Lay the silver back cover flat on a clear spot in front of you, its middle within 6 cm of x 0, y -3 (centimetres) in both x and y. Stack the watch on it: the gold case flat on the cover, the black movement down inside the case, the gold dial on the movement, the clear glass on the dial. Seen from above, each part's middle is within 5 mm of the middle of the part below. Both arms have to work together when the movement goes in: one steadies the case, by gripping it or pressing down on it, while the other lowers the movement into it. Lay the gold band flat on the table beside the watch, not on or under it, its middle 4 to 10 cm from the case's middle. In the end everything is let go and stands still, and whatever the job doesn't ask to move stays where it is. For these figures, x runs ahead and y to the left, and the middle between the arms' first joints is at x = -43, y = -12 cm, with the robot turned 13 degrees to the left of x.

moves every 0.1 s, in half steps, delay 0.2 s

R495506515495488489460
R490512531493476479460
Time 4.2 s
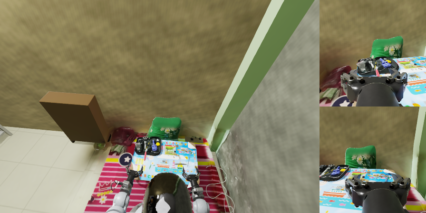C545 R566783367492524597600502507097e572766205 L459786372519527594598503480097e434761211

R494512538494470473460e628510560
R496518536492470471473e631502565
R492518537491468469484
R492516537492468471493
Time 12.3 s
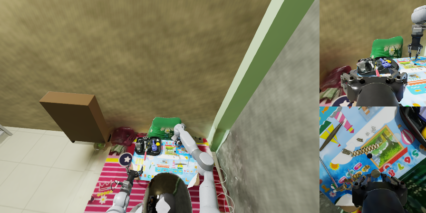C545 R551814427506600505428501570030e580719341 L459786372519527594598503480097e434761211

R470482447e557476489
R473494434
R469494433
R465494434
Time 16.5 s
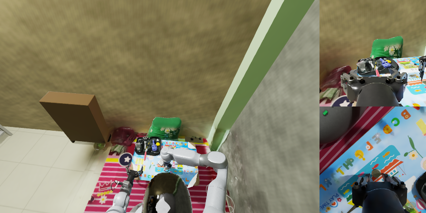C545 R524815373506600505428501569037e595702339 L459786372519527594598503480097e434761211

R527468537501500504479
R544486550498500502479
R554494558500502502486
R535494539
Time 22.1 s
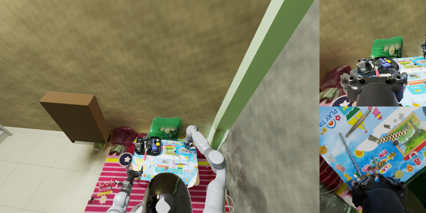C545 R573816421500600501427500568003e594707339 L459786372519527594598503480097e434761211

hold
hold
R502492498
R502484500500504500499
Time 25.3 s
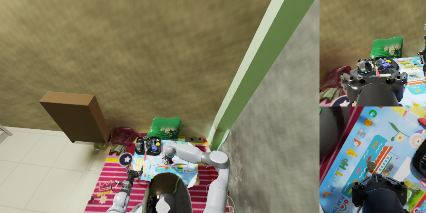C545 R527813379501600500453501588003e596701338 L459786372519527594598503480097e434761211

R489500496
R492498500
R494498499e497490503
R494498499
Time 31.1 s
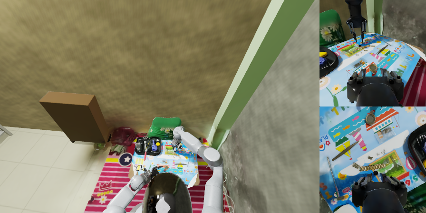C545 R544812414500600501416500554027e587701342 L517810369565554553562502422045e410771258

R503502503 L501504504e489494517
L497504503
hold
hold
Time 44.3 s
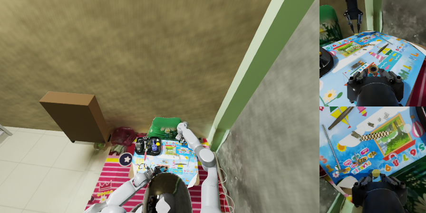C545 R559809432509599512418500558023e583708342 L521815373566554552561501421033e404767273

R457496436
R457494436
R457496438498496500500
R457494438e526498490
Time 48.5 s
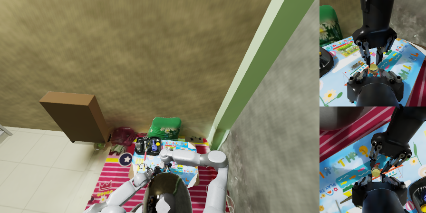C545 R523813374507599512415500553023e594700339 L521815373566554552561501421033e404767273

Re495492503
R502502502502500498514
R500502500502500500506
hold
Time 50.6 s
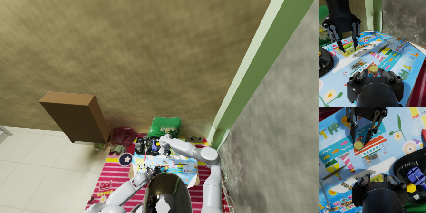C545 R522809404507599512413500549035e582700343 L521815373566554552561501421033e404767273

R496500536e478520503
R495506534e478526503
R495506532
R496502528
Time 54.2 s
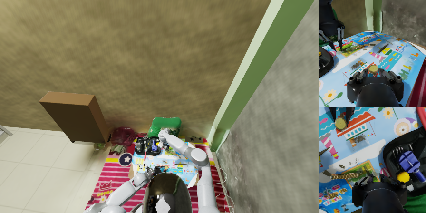C545 R520816418507599513412500548018e570709344 L521815373566554552561501421033e404767273

R500494498498502500500
R500486500498506500500
R501468496500512500500e512496499
R500452492502514500500e522486499
R500464465500514502500
R508482443500514502500
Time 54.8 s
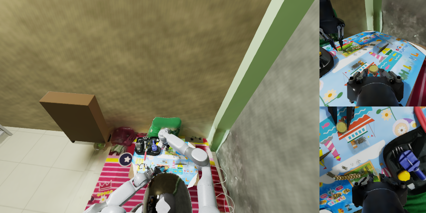C545 R520811416509599512416501554018e573709344 L521815373566554552561501421033e404767273

R512496434500512500500
R512494434500512500500
R509494430500512500500
R510494436500512500500
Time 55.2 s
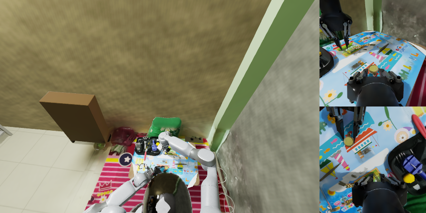C545 R522810404510599511422500563018e581707343 L521815373566554552561501421033e404767273

R510494434500512500500
R512496434500512500500e533474493
R511496438498510500500e529470493
R511496465
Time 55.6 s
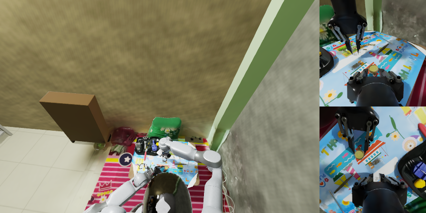C545 R523809390510599510429500570018e589705341 L521815373566554552561501421033e404767273

R508502472500504500500
R506504472502506502500
R506506472500506500500
R505506476500504500500e502482500
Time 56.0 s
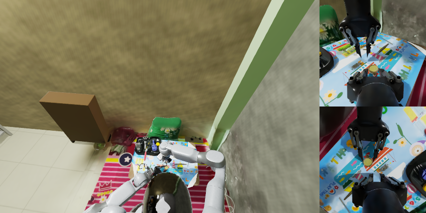C545 R525810383510599510432500573018e592702340 L521815373566554552561501421033e404767273

R504504483500504500500e500478502
R508500488
R503502487500504500500
R503500487
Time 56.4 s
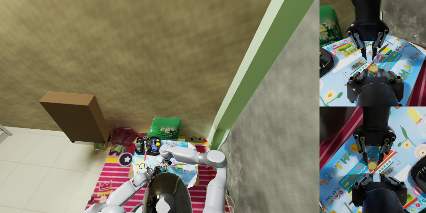C545 R526811379511599509434500575018e593701340 L521815373566554552561501421033e404767273

R503502487
R502502489500502500500e498488500
R503500495e497488503
R503496503
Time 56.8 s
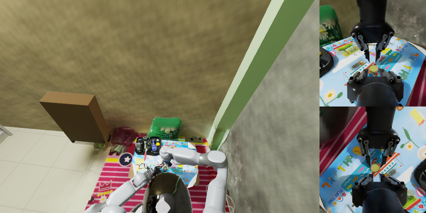C545 R526812376510599509435500576018e594701339 L521815373566554552561501421033e404767273

R498496502
R498496502
R498496502
hold
hold
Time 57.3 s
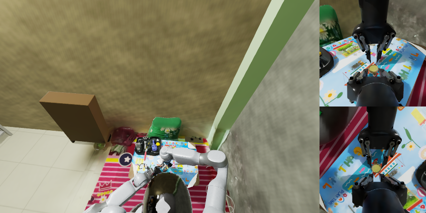C545 R526812376511599509435500576018e594699339 L521815373566554552561501421033e404767273

hold
R500490502500498500518
R501482504500494500518
R495484526500488500513
R494490546500486500500
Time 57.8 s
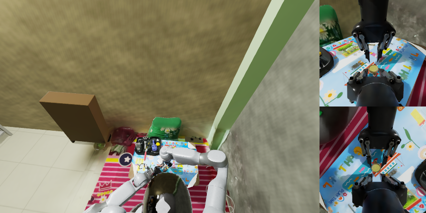C545 R526810376511599509434500575032e593699340 L521815373566554552561501421033e404767273

R492494567502486500500
R493496577502486500500
R494498565502490500500
R494500563502490500500
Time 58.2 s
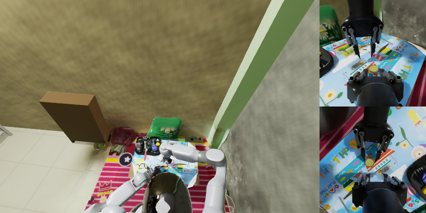C545 R524809387510599510425500566035e589698341 L521815373566554552561501421033e404767273

R490502568500486500500
R493500561500490500500
R494502563502492500500
R492504563502490500500
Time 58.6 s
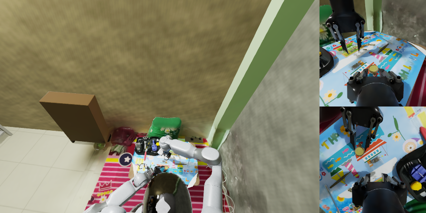C545 R523809399509599511420500560035e583698343 L521815373566554552561501421033e404767273

R493502559500490500500
R498502535
R498506529502496500500
R498512529
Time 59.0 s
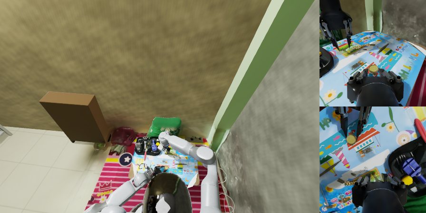C545 R521809409508599512416500554035e577700344 L521815373566554552561501421033e404767273

R498512527500496500500
R499510523500496500500e488524501
R500508520e492524500
R497506515500498500500
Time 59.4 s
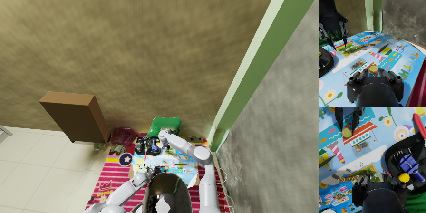C545 R521810415508599513414500551035e573702345 L521815373566554552561501421033e404767273

R498504517500496500500
R497506515
R501508514500498500500
R500504510
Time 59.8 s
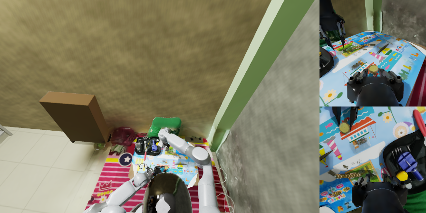C545 R520811417507599512413500549035e571705345 L521815373566554552561501421033e404767273

R501504504
hold
R502504500
R504502501
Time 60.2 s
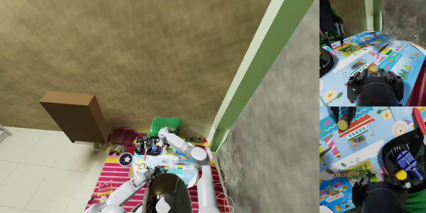C545 R520812419507599513412500548035e570706345 L521815373566554552561501421032e404767273

R504502501
hold
R502508498
R501512494
R501510494
R499510496
R500512498
R502510500
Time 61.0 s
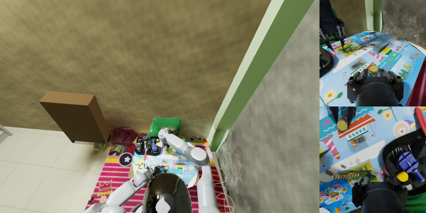C545 R520814418507599513412500548035e570707345 L521815373566554552561501421033e404767273

R500506500e503518497
R500504500e505518497
R495506497
hold
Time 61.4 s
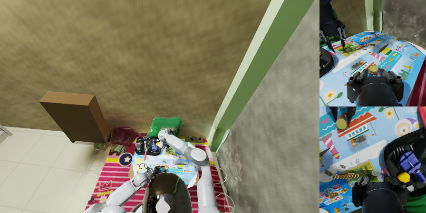C545 R520816418508599513412500548035e570709344 L521815373566554552561501421033e404767273

R502506500
R500506500
R500500500
R500500500
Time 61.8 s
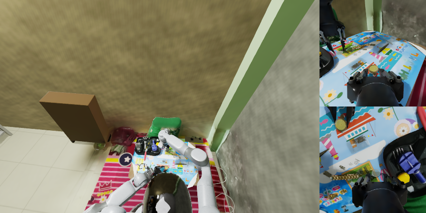C545 R520816418507599513413500548035e570710344 L521815373566554552561501421033e404767273

hold
hold
R500502498
R500504498
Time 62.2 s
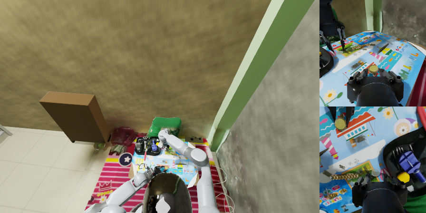C545 R520816418507599513413500549035e570710344 L521815373566554552561501421032e404767273

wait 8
R499504496
R498502492
R498504492
R498504492
R499504494
R499504494
R499504494500500500482
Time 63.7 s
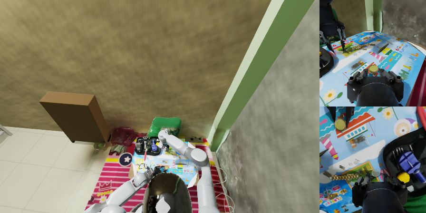C545 R520816418507599513413500549035e570710344 L521815373566554552561501421032e404767273

R499504494500500500482
R499504496498500500487
R500504498500500500494
R500504500500500500494
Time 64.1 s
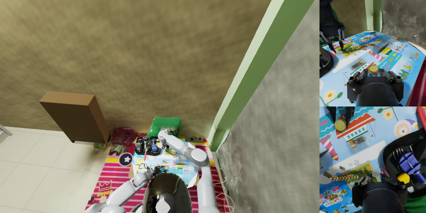C545 R519816417507599513413500549024e570710344 L521815373566554552561501421032e404767273

R500504498500500500494
R500504498500500500504
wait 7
R500496498500502500500
R500486498500504500500
R501468494500510500500
R503452493500516500500
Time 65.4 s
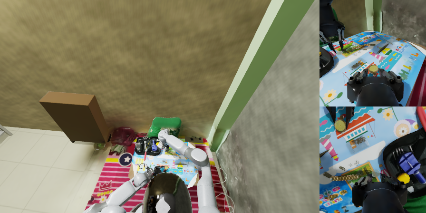C545 R519816417508599512413501550024e571709344 L521815373566554552561501421032e404767273

R506462470502516502500
R508482445502514502500
R510494436498510500500
R510492436500512500500
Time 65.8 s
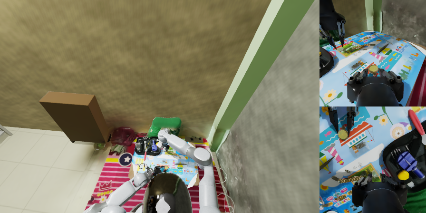C545 R521810410509599512420500560024e576706344 L521815373566554552561501421032e404767273

R510492434502514500500
R510494436500510502500
R510494436500510502500
R513494438500514500500
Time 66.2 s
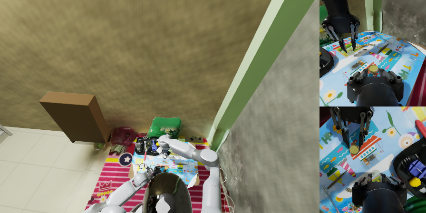C545 R523810397510599511425500566024e585705342 L521815373566554552561501421032e404767273

R509494439500512500500e525478492
R505494466e514474497
R509498475502504500500
R508504474502506500500
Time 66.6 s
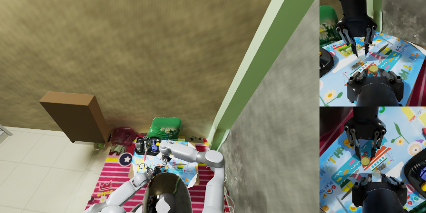C545 R524810385510599510431500572024e591703340 L521815373566554552561501421032e404767273

R506506472500506500500
R503506477
R504502483500504500500e502484500
R503502487e500480500
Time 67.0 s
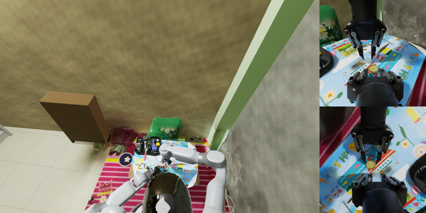C545 R525811380511599509433500575024e593702340 L521815373566554552561501421032e404767273

R507500492
R501500487502502500500
R502500489
R503500493500504500500
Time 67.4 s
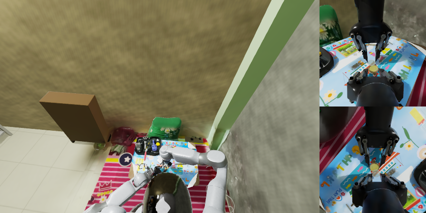C545 R526812377511599509435500576024e593701340 L521815373566554552561501421032e404767273

R503498497
Re498490500
R500496502
R501496506
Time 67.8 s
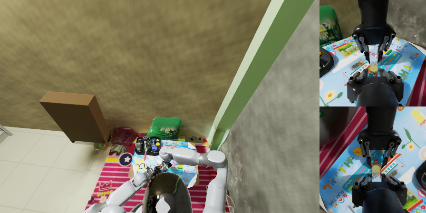C545 R526812375511599508436501577024e594700339 L521815373566554552561501421032e404767273

R499496504
R499496504
R499496504
hold
hold
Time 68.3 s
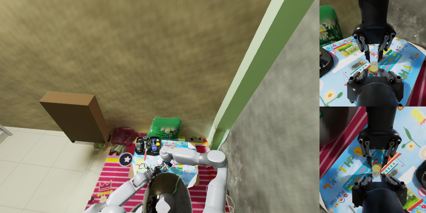C545 R526812376511599509436501577024e593700340 L521815373566554552561501421032e404767273

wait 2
R495502497
R490502492
R487504489
R487506489
R490508490 Le489490515
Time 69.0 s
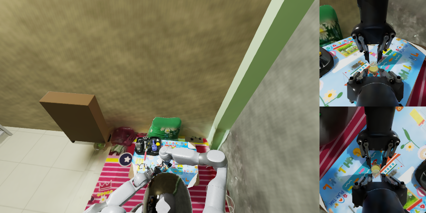C545 R525812375511599509436500577024e592700340 L521815373566554552561501421032e404767274

R492508492 Le488488519
R497508495
R499508496
R500506498e496494501
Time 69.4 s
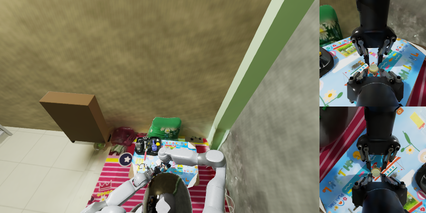C545 R523813374511599509436500577024e591700340 L521815373566554552561501421032e403766275

R502504498e496492501
R502500502502498500514
R502500500500500500505
hold
